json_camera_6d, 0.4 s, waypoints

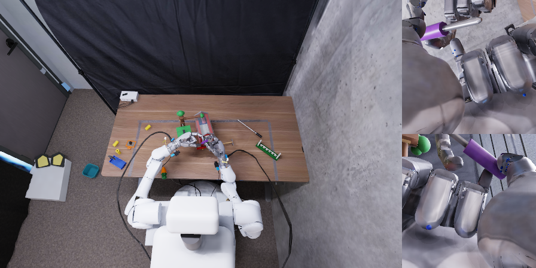R 31 45 1260, -86 -29 -43, -5 87 -49, 10, tips -52 -153 230, -51 -173 232, -28 -145 135, -6 -146 132, 13 -153 122. L 1 53 1289, 89 39 -22, 44 -65 62, 36, tips -71 145 218, -72 191 219, -37 152 123, -16 154 122, 3 162 113. Camera 1455, -2 -46 -89
{"right": {"position": [0.031, 0.045, 1.260], "rotation": [-0.511, 0.394, 0.764, -0.052, 0.873, -0.485], "gripper": 0.010, "thumb": [-0.052, -0.153, 0.230], "index": [-0.051, -0.173, 0.232], "middle": [-0.028, -0.145, 0.135], "ring": [-0.006, -0.146, 0.132], "little": [0.013, -0.153, 0.122]}, "left": {"position": [0.001, 0.053, 1.289], "rotation": [-0.099, 0.655, 0.749, 0.438, -0.647, 0.624], "gripper": 0.036, "thumb": [-0.071, 0.145, 0.218], "index": [-0.072, 0.191, 0.219], "middle": [-0.037, 0.152, 0.123], "ring": [-0.016, 0.154, 0.122], "little": [0.003, 0.162, 0.113]}}

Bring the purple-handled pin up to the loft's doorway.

{"right": {"position": [0.031, 0.045, 1.261], "rotation": [-0.509, 0.395, 0.765, -0.052, 0.873, -0.485], "gripper": 0.000, "thumb": [-0.052, -0.152, 0.230], "index": [-0.051, -0.172, 0.231], "middle": [-0.028, -0.145, 0.135], "ring": [-0.006, -0.146, 0.132], "little": [0.013, -0.153, 0.122]}, "left": {"position": [0.017, 0.050, 1.282], "rotation": [-0.100, 0.651, 0.753, 0.443, -0.648, 0.619], "gripper": 0.035, "thumb": [-0.071, 0.145, 0.218], "index": [-0.072, 0.191, 0.219], "middle": [-0.037, 0.152, 0.123], "ring": [-0.016, 0.154, 0.121], "little": [0.003, 0.162, 0.113]}}
